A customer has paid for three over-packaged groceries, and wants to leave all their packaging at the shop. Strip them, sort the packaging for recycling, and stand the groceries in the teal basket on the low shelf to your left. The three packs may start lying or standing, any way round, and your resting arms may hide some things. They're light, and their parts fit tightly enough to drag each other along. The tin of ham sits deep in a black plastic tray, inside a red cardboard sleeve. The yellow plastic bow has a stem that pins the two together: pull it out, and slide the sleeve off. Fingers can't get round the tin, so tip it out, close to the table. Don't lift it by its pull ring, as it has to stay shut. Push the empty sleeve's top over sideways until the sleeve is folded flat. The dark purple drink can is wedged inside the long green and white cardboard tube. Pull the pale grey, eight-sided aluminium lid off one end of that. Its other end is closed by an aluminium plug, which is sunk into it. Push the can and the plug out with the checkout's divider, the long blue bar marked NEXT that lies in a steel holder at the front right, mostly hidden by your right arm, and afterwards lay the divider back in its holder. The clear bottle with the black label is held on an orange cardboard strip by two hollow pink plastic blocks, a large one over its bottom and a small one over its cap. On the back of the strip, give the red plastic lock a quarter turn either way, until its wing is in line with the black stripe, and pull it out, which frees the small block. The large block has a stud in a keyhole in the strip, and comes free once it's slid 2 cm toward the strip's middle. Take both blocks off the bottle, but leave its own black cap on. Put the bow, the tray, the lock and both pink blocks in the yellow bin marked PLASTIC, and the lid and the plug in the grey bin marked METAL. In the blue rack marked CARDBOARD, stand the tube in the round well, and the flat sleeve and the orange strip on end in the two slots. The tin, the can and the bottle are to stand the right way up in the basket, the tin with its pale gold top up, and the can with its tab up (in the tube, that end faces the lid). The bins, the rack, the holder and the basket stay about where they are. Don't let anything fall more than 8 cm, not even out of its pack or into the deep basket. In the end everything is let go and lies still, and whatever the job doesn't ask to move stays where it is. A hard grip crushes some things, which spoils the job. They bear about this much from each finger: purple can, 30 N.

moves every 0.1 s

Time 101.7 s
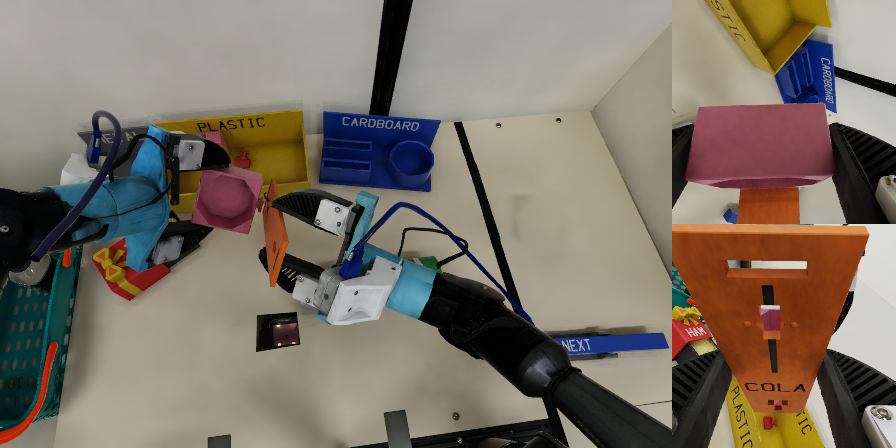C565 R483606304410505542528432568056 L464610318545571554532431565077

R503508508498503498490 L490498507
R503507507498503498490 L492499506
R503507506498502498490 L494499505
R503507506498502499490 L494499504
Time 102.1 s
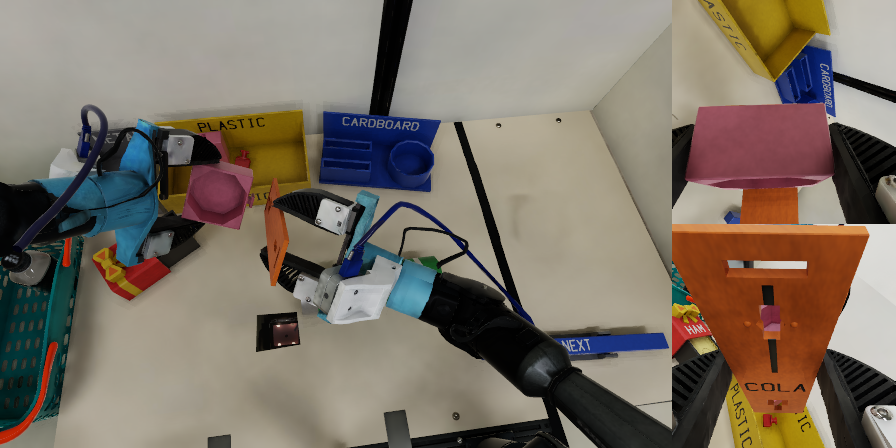C565 R483607305410506543528432568056 L461610319545571554532431565077

R502506506498502499490 L493498504
R502506506498502499490 L492498505
R502506505498502499490 L493498505
R502506505498502499490 L497499503
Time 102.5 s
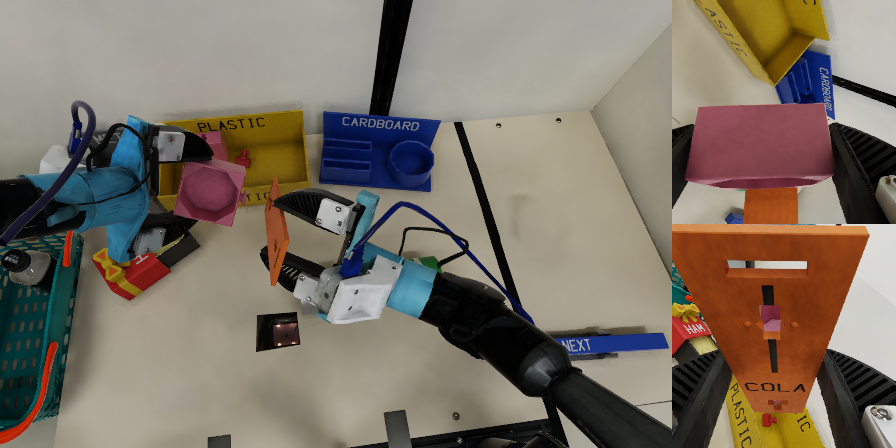C565 R483607305410506543528431567056 L459610320545571554532431565077

R502506506497502499490 L499499502
R502506505497502499490 L501499502
R502506505497502499490 L501499501
R502506506497502499490 L501498501
R502506506497502499490 L501498501
R502506505497502499490 L501498502
R502506506497502499490 L501498502
R502506506497502499490 L501499502
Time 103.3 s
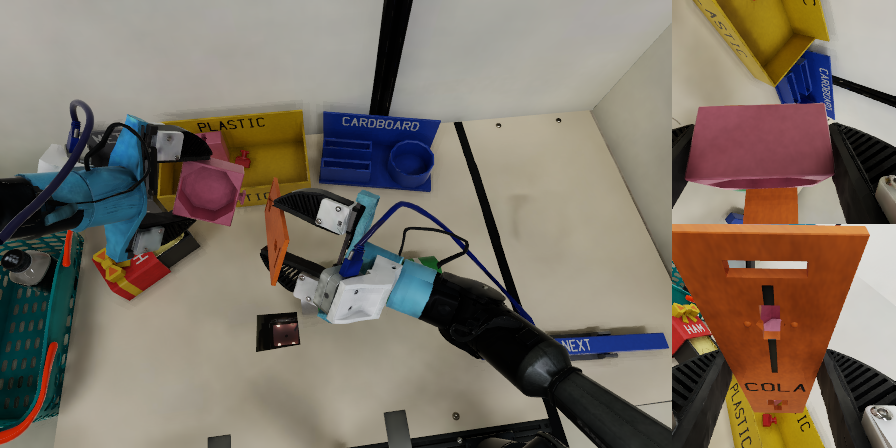C565 R483607305410506543528432567056 L459610320546571553532431565077

R502506506497502499490
R502506505498502499490 L501499501
R502506506498502499490
R502506505498502499490
R502506505
R502506505
R502505505 L501499502
R502506505
R502506505
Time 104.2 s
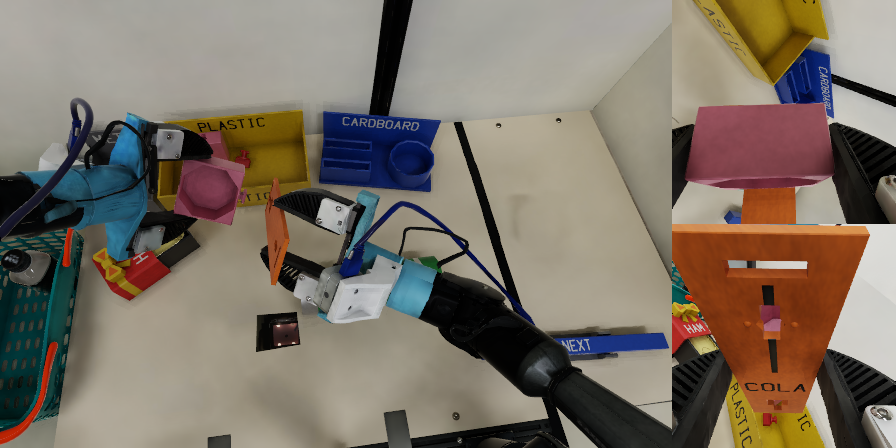C565 R483607305410506543528432568056 L459610321546571553531431565077

R502505505
R502506505
R502505505
R502505505
R502506505
R502505505
R502505505
R502506505 L493507506502501506490
R502506504 L486513513504502513490
R502505505 L476522524508505523490
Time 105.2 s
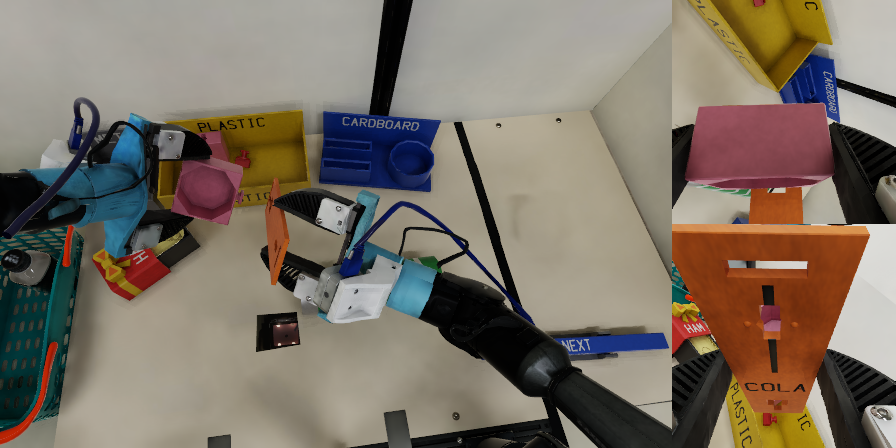C565 R483607305410506543528432568056 L456613322542574553537433564077

R502505505 L468527532511507530490
R502506504 L468527536512510534490
R502506505 L468525538512512536490
R502506505 L471520538512514536490
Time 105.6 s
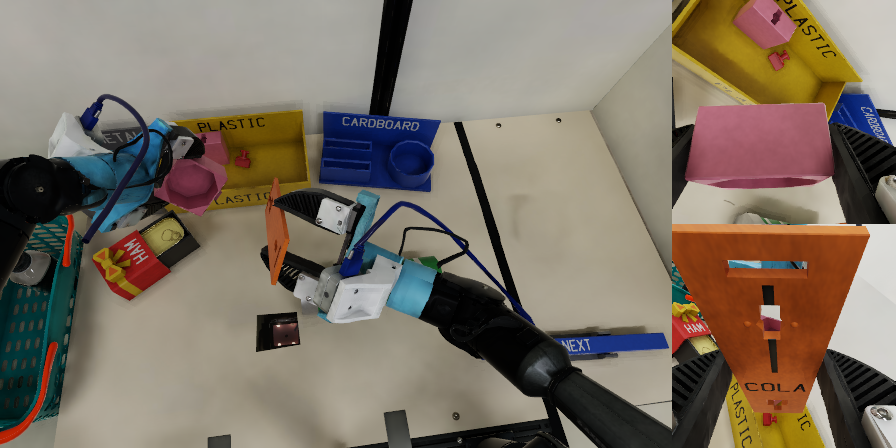C565 R483607305410506543528432568056 L446623333521579557566446551077

R502505505 L473516537512516536490
R502505504 L477511537512517535490
R502505504 L480508537512518535490
R502505505 L484504535511519534490
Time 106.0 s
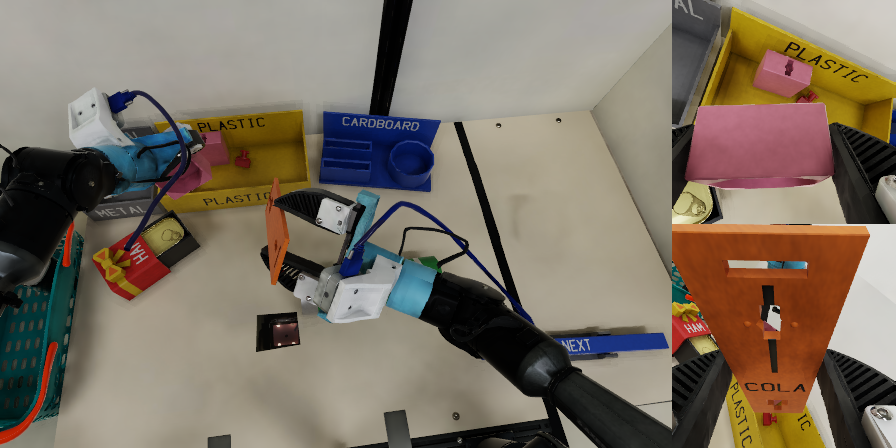C565 R483607305410506543528432568056 L438630344503578562590471532077

R502505505 L488501533511519533490
R502505505 L492504529509517528490
R502505504 L496507525508515523490
R502505504 L499518517506510515490
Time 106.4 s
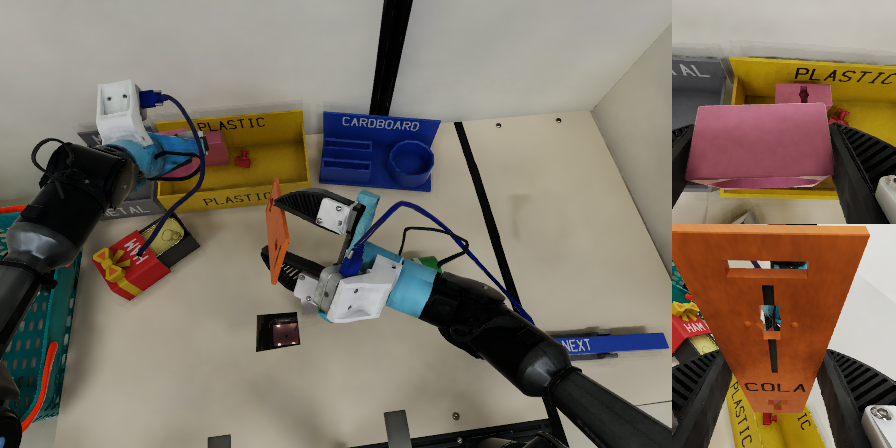C565 R484607305410507543528432568056 L434634352493573568599497513077

R501505504 L502527510504506508490
R501504504 L503535505503503503490
R501504503 L504539503
R501504503 L504533502
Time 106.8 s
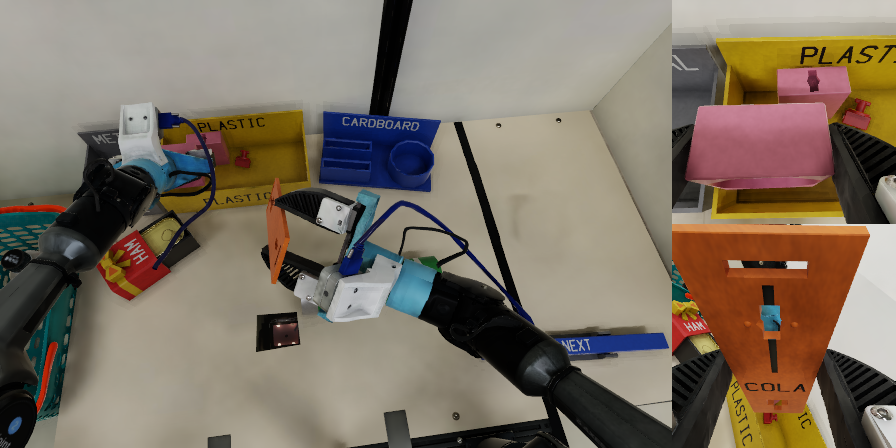C565 R484607306410507544528432568056 L434646353491572569599502510077

R501504503 L504526502
R501504503 L504513502
R501503503 L505503503
R501504503 L505498502
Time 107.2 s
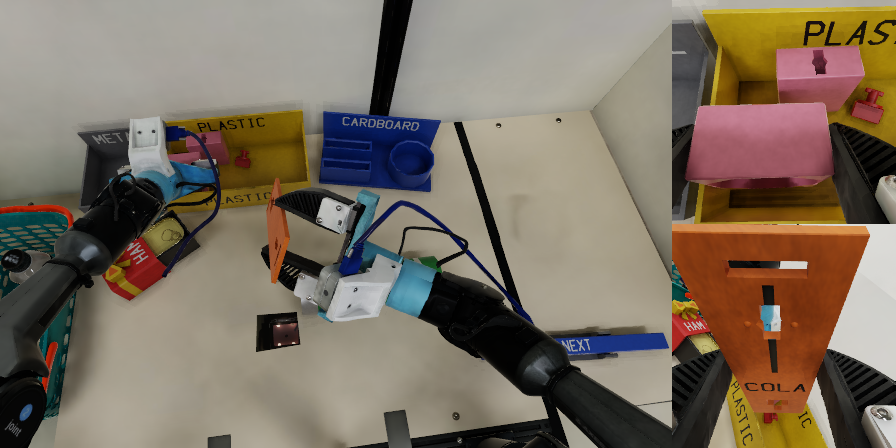C565 R484608306410507544528432568056 L434651354491572569599502510077

R501503502 L504497501
R501502502 L504497501
R501502502 L504497501
R501502502 L504497501
R501502502 L504497501
R501502502 L504497501
R501502502 L504497501
R501502502 L504497501
R501501501 L504498500
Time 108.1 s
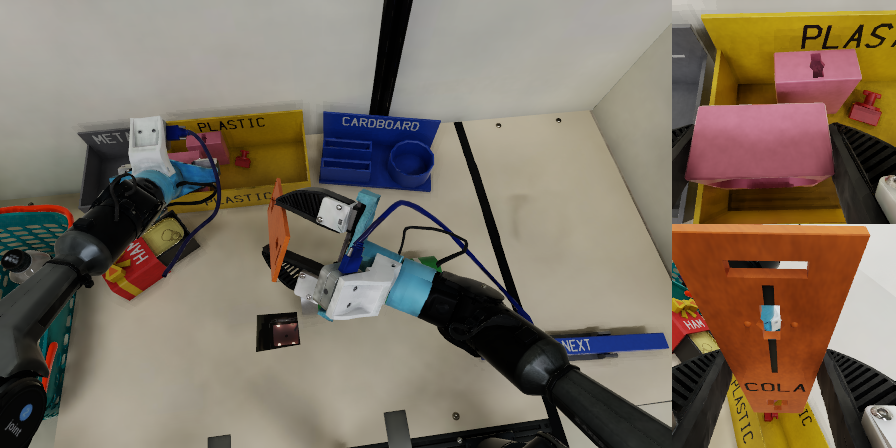C565 R484608306411507544528432568056 L434651354492571570600502510077

L503499500
L503499499
L502498499
L502499499
L502498500
L502498500
L502498500
L502498500
L502498500
L502498500
L502498500
L502498500
L502498500
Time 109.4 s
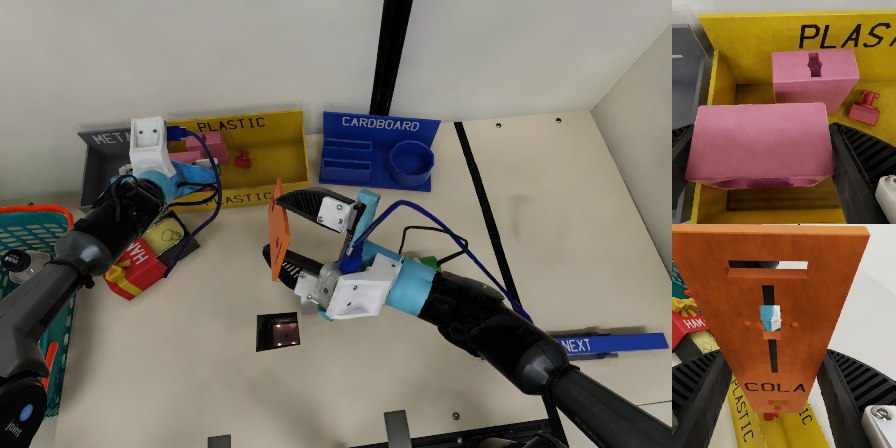C565 R484608306411508545528433568056 L434651354492571570600502509077

L501498500
hold
hold
hold
L500499499500500500516
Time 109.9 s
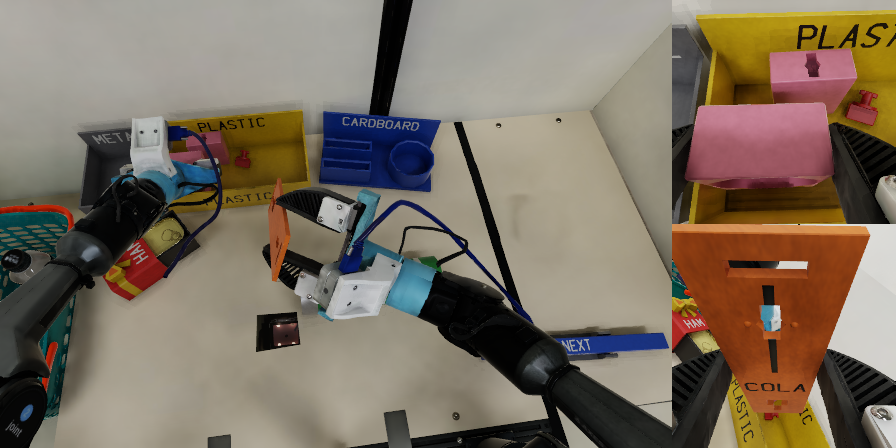C565 R484608306411508545528433568056 L435651354492571570600502509077

L500499499500500500516
L500499500500500500513
hold
hold
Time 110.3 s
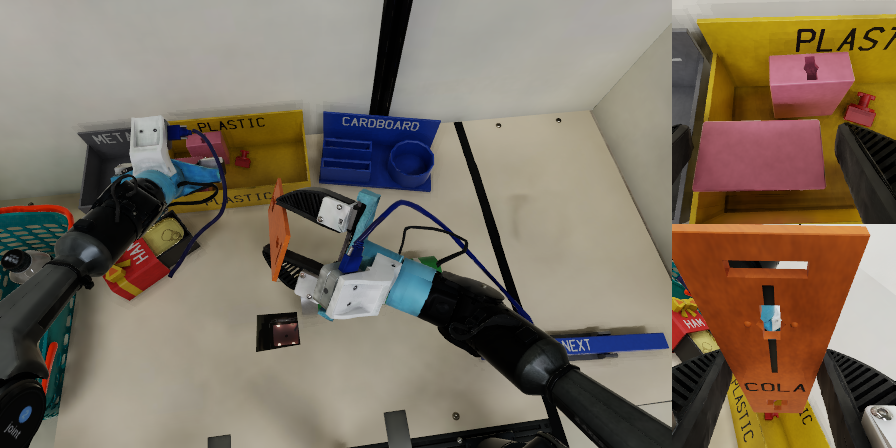C565 R484608306411508545528433568056 L435650354493570571600501509091

hold
hold
L500491489
L501482480
L502474472
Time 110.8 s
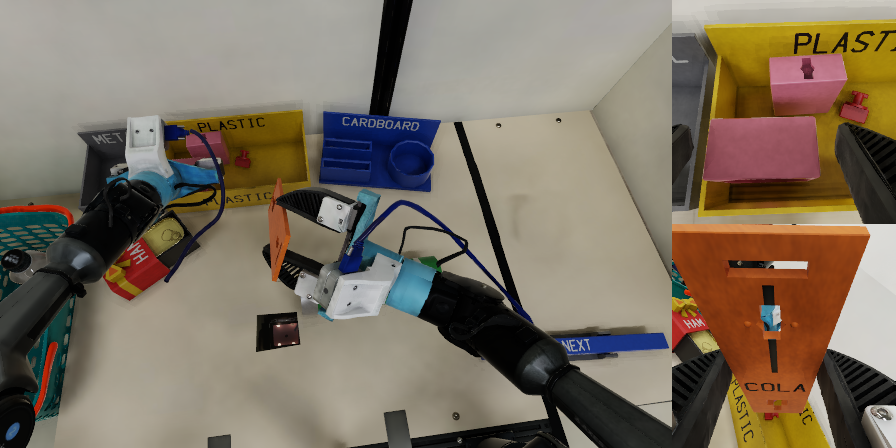C565 R484608306411508545528433568056 L435646351493570571600501508091

L502473470
R498501516495504499490 L499479474497501502500
R497501532490508499490 L495484479497502504500
R497501556483515500490 L489486482495507509500
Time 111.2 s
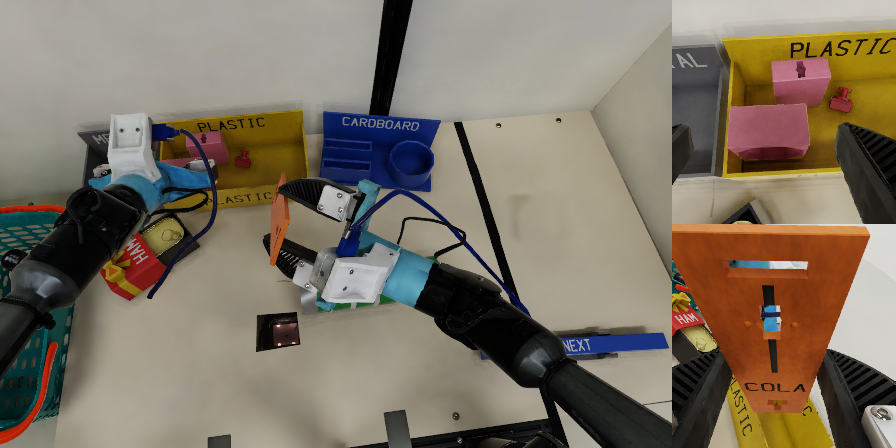C565 R484608312414511549532437571056 L436636344493569572600504506091

R497502571478520501490 L484486482494510513500
R501503578476524502490 L482489482493514515500
R505504578475527503490 L480490482493515515500
R510507571478528504490 L482496483492515514500
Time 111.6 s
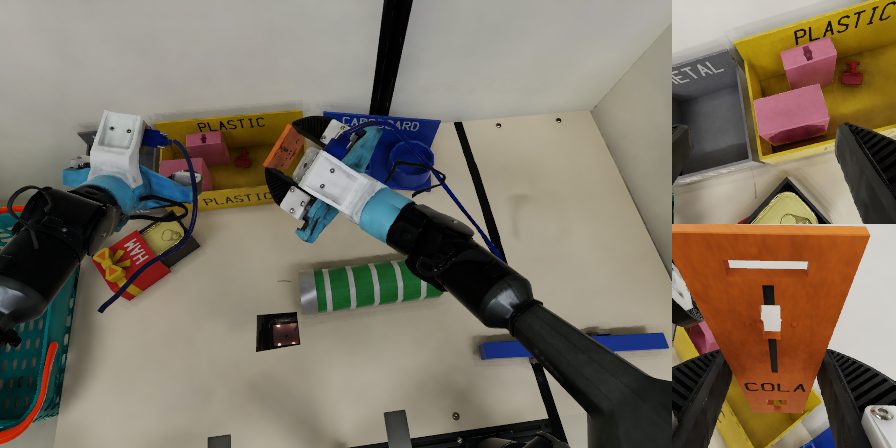C565 R486609338430524568556459572056 L431632339494573569597520488091

R514509565480528505490 L486501482492515512500
R524515558482530504490 L489507482491515511500
R533518555481534503490 L490511481490515510500
R536518549483535505490 L492518478488516509500
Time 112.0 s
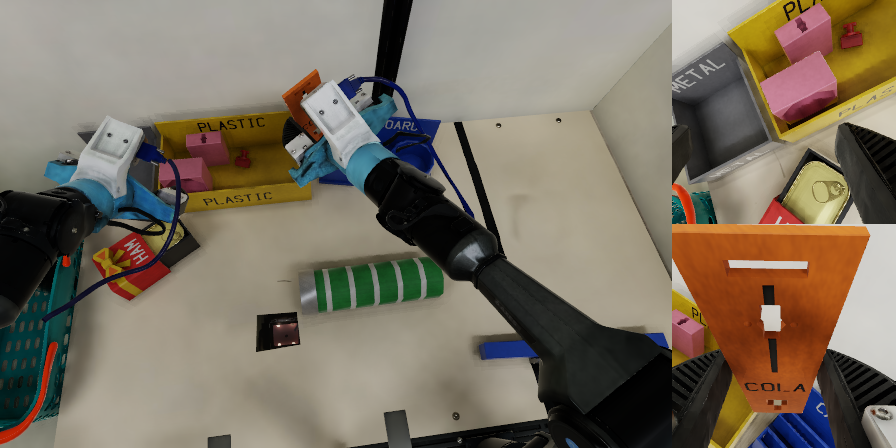C565 R496614358457538582581476554056 L428632335496577564590530469091

R535516545485535507490 L493522475487517508500
R532514538488534509490 L495527473486518507500
R529512534490533510490 L496530471485519507500
R526513526492531510490 L497531471485518506500
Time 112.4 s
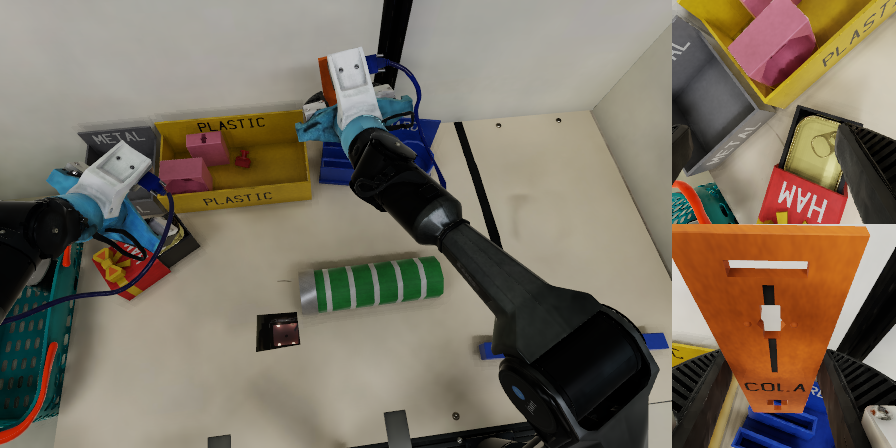C565 R507620370486548586598492520056 L426639327501585553578532447091

R523513521494528509490 L498532472485518504500
R517515514497522507490 L500530477486514502500
R512516510499516505490 L500530480486511501500
R506515506500509502490 L500524486489506500500
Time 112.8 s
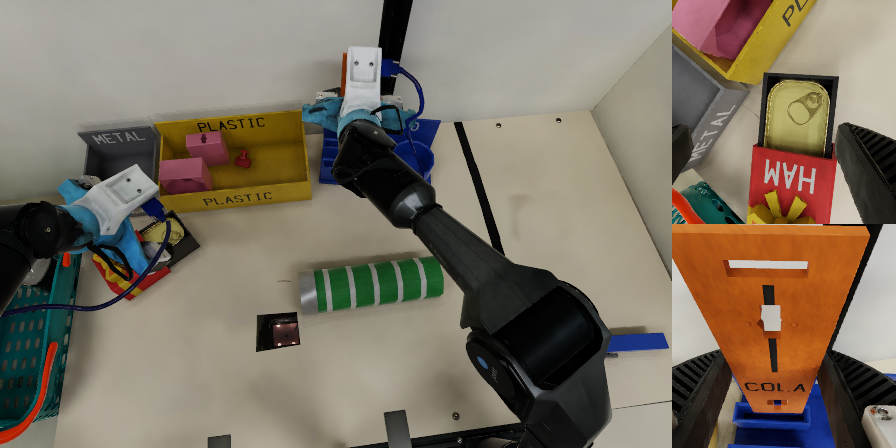C565 R514627375503553585600503494056 L426646321505591542567528431091

R501514503501503499490 L500517490493503499500
R498507502 L500510494496500499500
R497503501502499497490 L500508495496499499500
R496501501501498497490 L500508495496499499500
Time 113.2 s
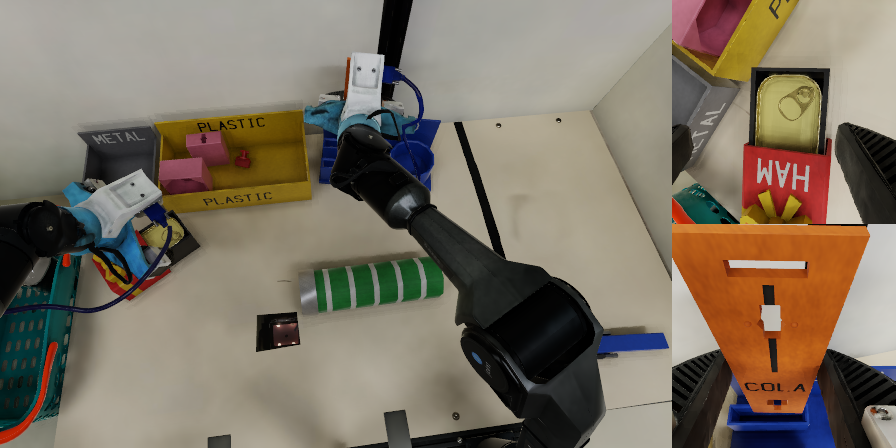C565 R515629375506552585600503491056 L426647321506591540565527429091

R495501500501498497490 L499508495496499499500
R495501501501498497490 L499508495497499499500
R495501500501498498490 L499508496497499499500
R496501501501498497490 L499508496497499499500
R496501501501498497490 L499508496497499499500
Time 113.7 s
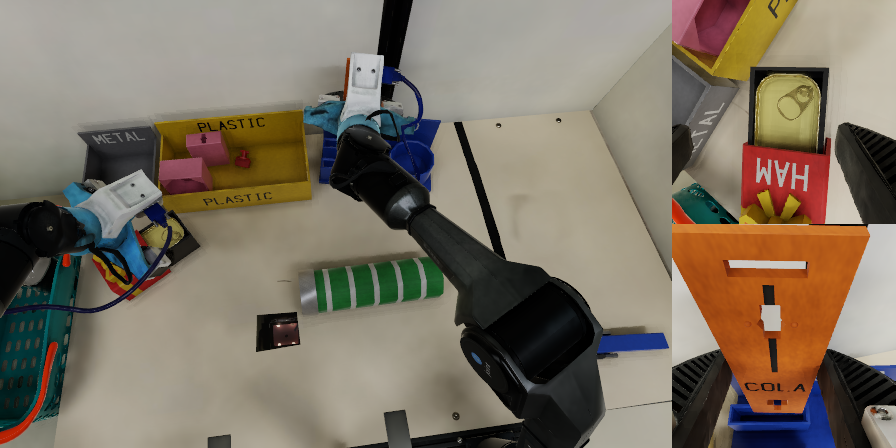C565 R515629375506552585600504491056 L426647320506592540565526429091

R496501501501498497490 L499508496497499499500
R496501501501498497490 L499508496497499499500
R496501501501498497490 L500507496497499499500
R496501501501498497490 L500505496
R496501501501498497490 L500503497
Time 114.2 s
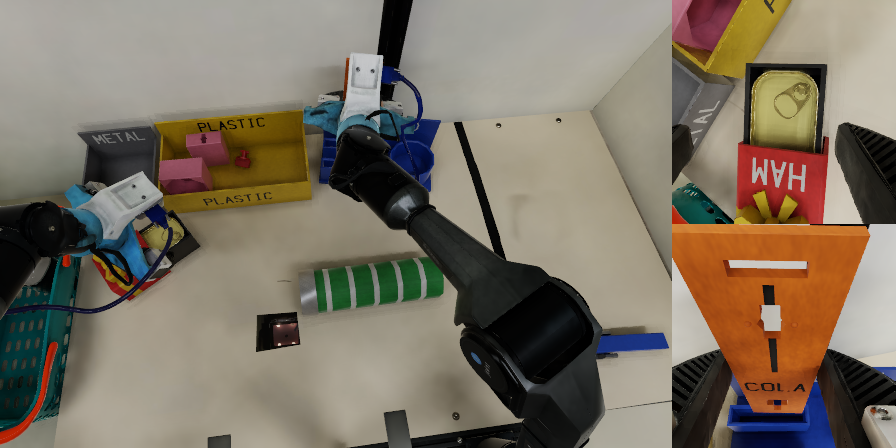C565 R514629375506552585600503492056 L426648320506592538566525429091

R496501500 L500502498
R497500500 L500502498
L500502498
L500502498
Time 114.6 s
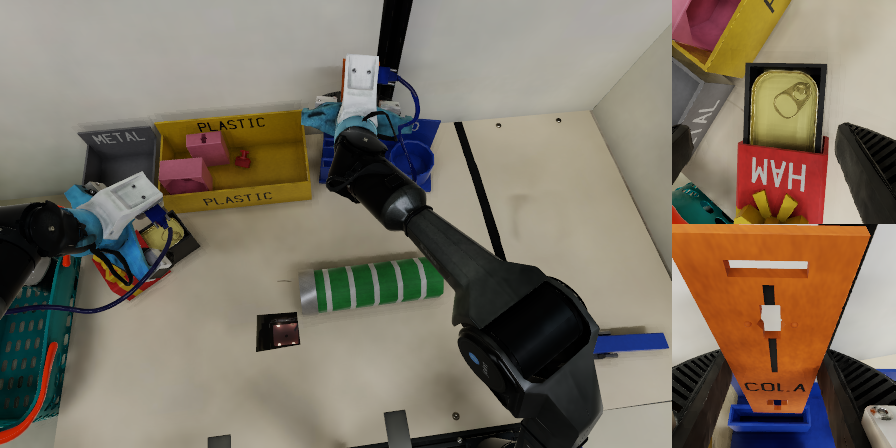C565 R514629375506551586600501493056 L426648320506592538566525429091

L500502498
L501501498
hold
hold
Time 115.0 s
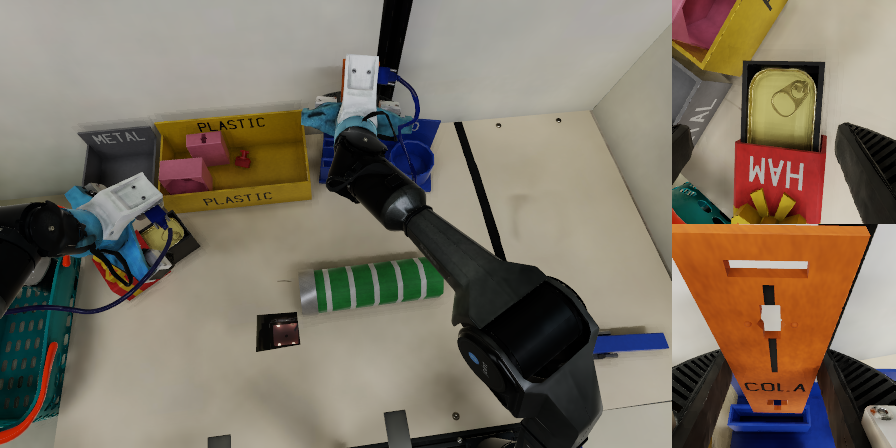C565 R514629375506551586600501493056 L426649319507593537566524429091

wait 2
R498502500
R496505499
R496506499
R496507499
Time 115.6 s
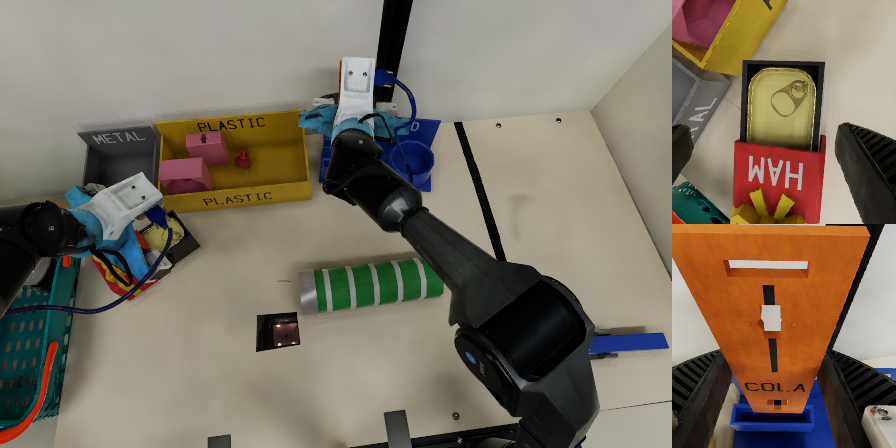C565 R513630375506551586600501493056 L426649319507593537566524429091

R498508499
R499509500
R500510500
R499510500
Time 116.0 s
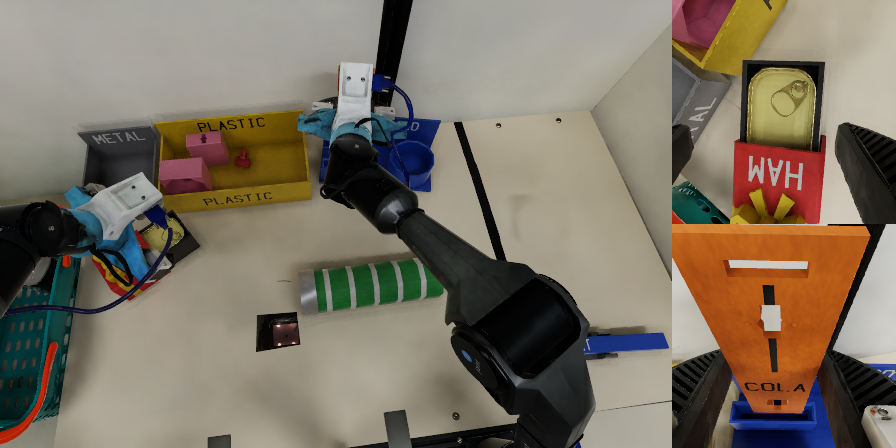C565 R512632375506551586600501493056 L426649319507593537566524429091

R499509500
R500509500
R500509499
R500508499
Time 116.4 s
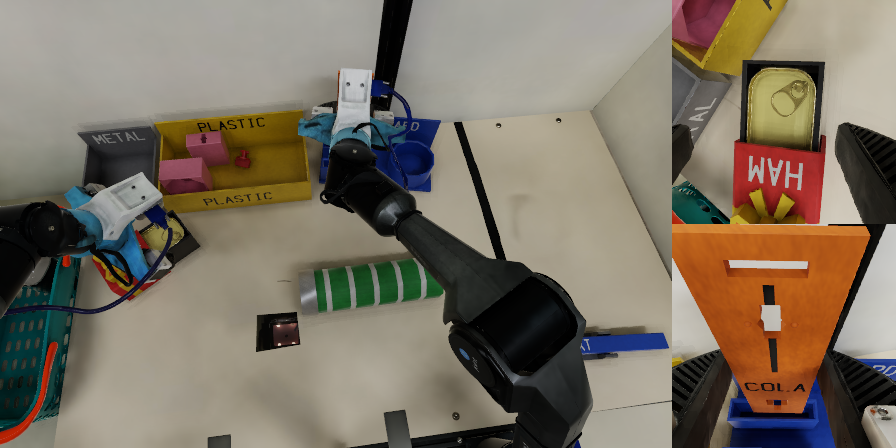C565 R512635375506551586600501493056 L426649319507593537566524429091

R500509500
R500509500
R500508500
R500509500
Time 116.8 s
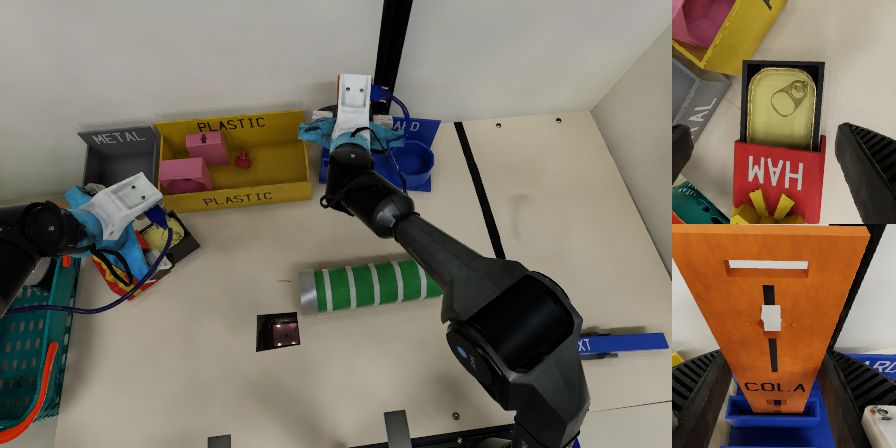C565 R512637375506551586600501493056 L426649319507593537566524429091

R500509500
R501509500
R501509499
R501509499
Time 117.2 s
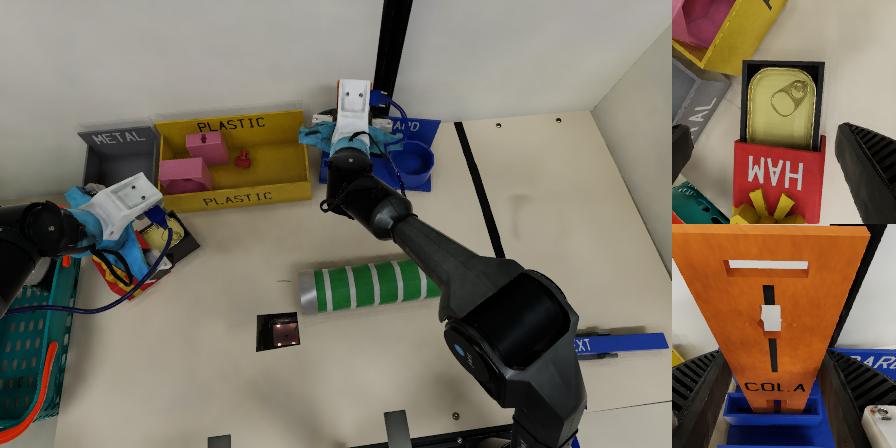C565 R512640375506551586600501493056 L426649319507593537566524429091

R501508500
R501509500
R501509500
R502508500
